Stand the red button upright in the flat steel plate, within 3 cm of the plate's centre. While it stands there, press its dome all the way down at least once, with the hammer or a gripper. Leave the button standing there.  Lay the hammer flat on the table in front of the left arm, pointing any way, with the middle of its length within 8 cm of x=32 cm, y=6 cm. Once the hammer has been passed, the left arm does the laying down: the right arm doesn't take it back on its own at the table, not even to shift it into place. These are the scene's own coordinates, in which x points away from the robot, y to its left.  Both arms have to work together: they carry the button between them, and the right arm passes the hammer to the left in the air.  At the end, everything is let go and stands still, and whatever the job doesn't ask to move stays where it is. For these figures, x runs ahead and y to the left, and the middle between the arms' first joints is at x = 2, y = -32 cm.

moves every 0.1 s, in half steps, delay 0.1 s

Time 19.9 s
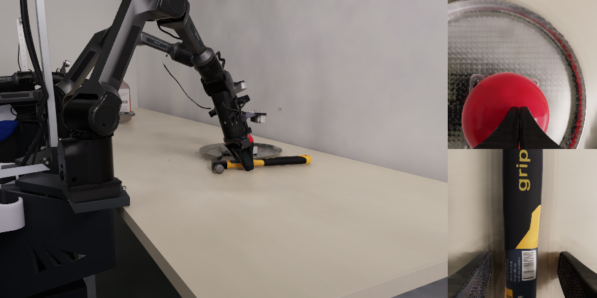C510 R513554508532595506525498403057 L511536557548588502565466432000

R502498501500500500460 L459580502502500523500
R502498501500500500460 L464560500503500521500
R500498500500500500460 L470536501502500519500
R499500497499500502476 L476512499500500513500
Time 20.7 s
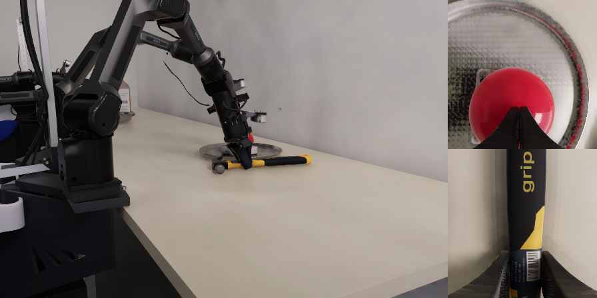C510 R513554508532595507525498403025 L509534557543590502567470433012

R474416521498496499490 L469426509486492497540
R461388538502490496490 L451430513479488501530
R449388557502472492490 L432446515475486505516
R439400568502454487490 L423460515473486509505
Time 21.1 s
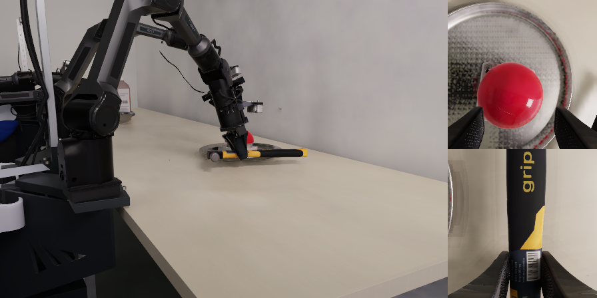C510 R508543510531595503528494404025 L503522559544590496571463441061

R435422566496442485490 L422468512472484511500
R435434562495436484490 L423472511472484511500
R438440561494434481490 L424476509470484510500
R439440559495432479490 L424482509470484510500
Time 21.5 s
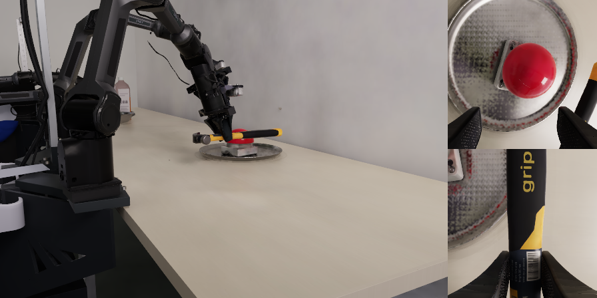C510 R497536519533594509557488419025 L491516562540591486579458455061

R438442561493432479490 L426488510472484511500
R436444560493432479490 L428492509472484511500
R436446560494434477490 L431496508472482511500
R437446563496434478490 L431498508472482511500
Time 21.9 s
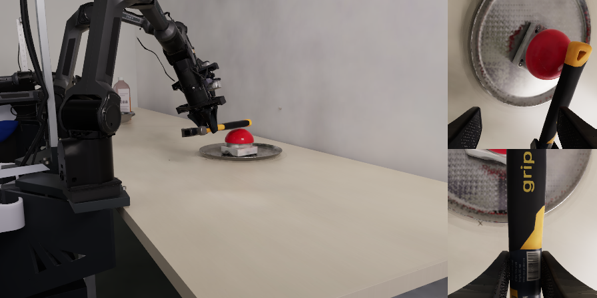C510 R486532526536592515581477446025 L480514564537590476586457471061

R439446563497436479490 L436502508474482512500
R440448562497438479490 L439506505475484510500
R445452555499446479490 L447508503478486509500
R453456550498454481490 L454506502480488508500
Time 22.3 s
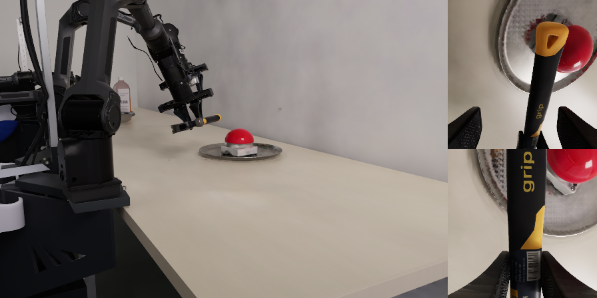C510 R476529534537590522592467478025 L471515566535588468590459487061

R463462542501464485490 L465504498486492506500
R471466535502472487490 L472504497488494505500
R483472525504482491490 L479504496492498503500
R493472519505490494490 L487502496
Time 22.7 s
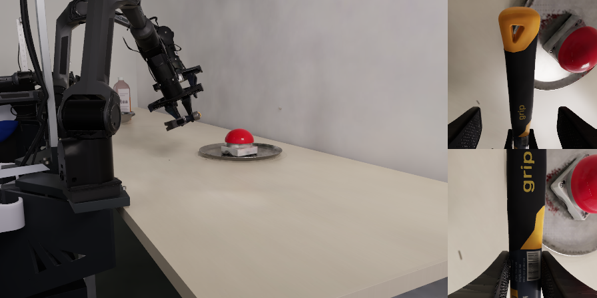C510 R470528538538589526592462495025 L467515567534587465592461495061

R496472516506494496490 L489500495
R496472516508496497490 L492500494
R496472516508496497490 L491500496
R496472516508498497490 L491500496
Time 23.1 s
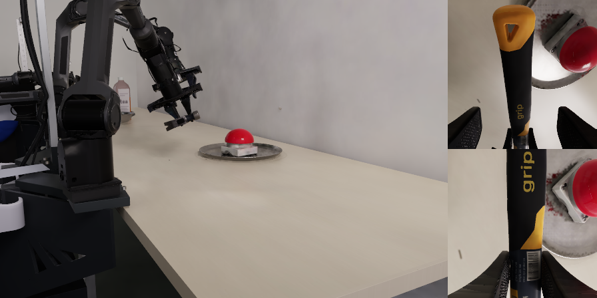C510 R470528538538589526592462496025 L467515567534587464592461495061

R497476514508498497490 L493500496
R498480508505498498490 L495500497
R498486504
R498490504
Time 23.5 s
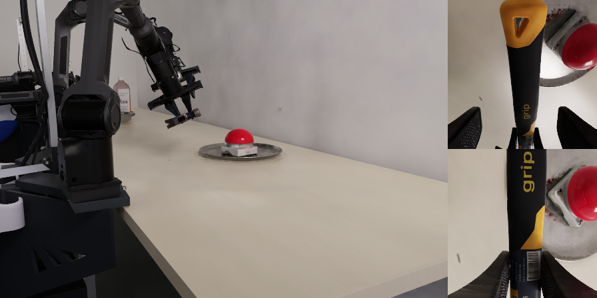C510 R471525540539588528592461496025 L466515566534587463592461494061

R499496502
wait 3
L513516488
L522528479
L526536475
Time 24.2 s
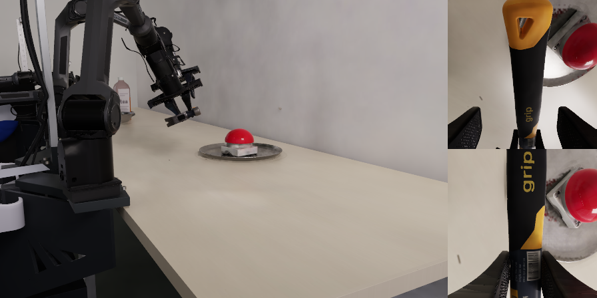C510 R471525540539588528592461495025 L466516565534586463592462495061

L524532479
L521530484500498500487
L521528486500496500487
L520528488502496501493
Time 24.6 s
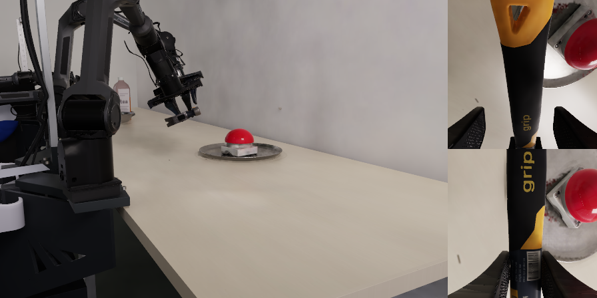C510 R471525540539588528592461496025 L469520562534586462592462494049

L517526488
L517524488
L513520491
L513520493
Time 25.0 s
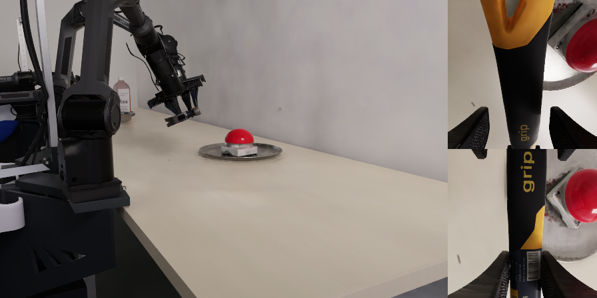C510 R471525540539588528592461496025 L470523561533587463592462494049

L513522493
L513520493
L510516494
L507512495
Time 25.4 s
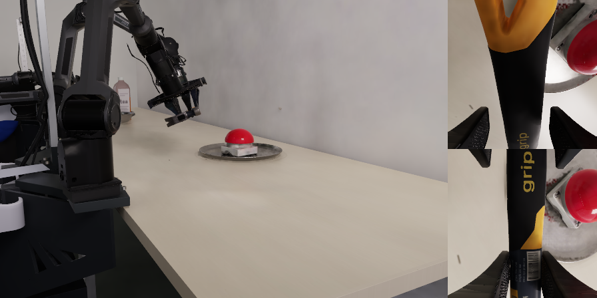C510 R471525540539588529592461496025 L471524560533587463592462495049

L506510496500498500460
L506510496500498500460
L508510497500498500467
L506510496500500500471
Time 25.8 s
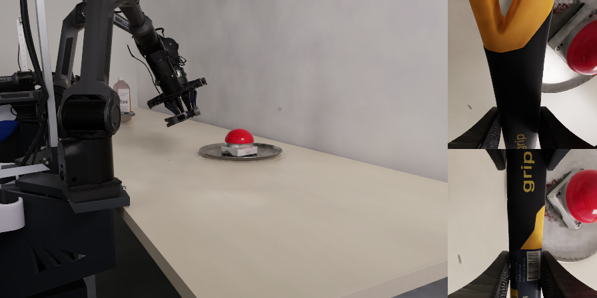C510 R470525540539588528592461496025 L471524560534587463592462495030

L505508498500500500471
L504506500502500501471
R498496504 L502504501
R500496504 L502504501
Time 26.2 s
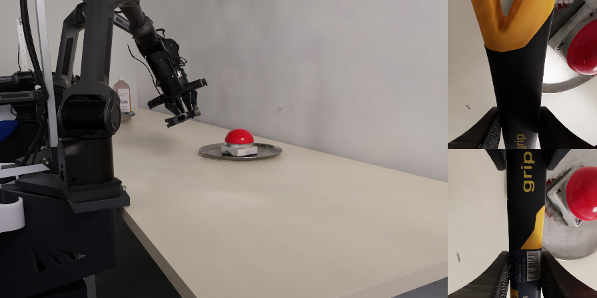C510 R471525539539588528592461496025 L472525559534586463592462496030

R497496505 L501504503
R497496505
R499496506
R497494505
R497494505
R500494504
R498494504
R498496504
R498496504503500499538
R498496504503500499538 L501500503
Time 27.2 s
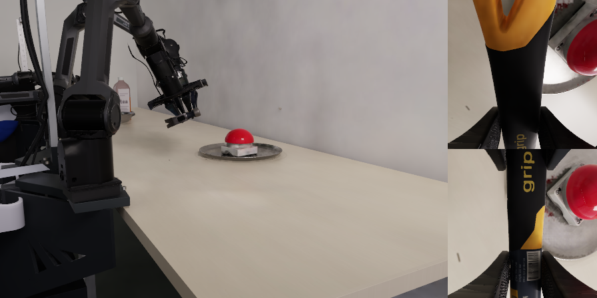C510 R471524540539588529592461495032 L472526560533587463593463495030

R496492496500500500530
R496514471488504501510 L503478495496498494490
R489504454484504501500 L500472500496496494490
R482486442483506503500 L496476507496494496490
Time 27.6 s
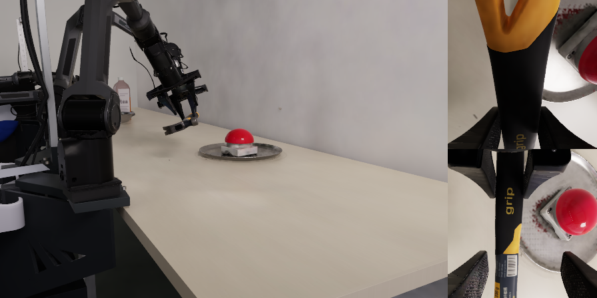C510 R469517543539584536591460494062 L471528560531588464593465494029

R488490422483506503500 L478486531497488501490
R496504406483506503500 L460496554499484506490
R502522407482506504500 L455498558498484508490
R506534403480506504500 L451500563499482511490
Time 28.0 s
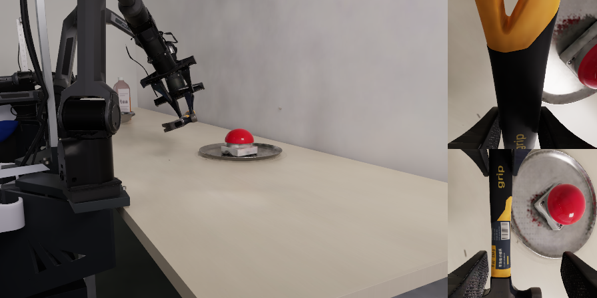C510 R467508535540584538591459495062 L467528567532589467594466500029

R511538398482506504500 L446502563499480511490
R517540394482508504500 L440506566498480513490
R515540416484508505500 L453504548497486510490
R514538420485506504500 L454504546496484512490
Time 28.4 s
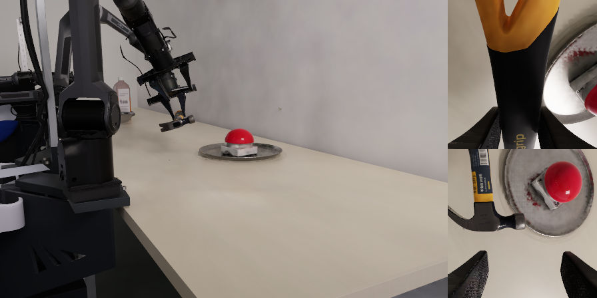C510 R468507523540584536591459495062 L460530577531590471595471510029

R513538412485506504500 L448506550496482513490
R516536401484506505500 L439510559495478515490
R514538418484506505500 L450508546495484511490
R513538417484506505500 L451508545495484511490
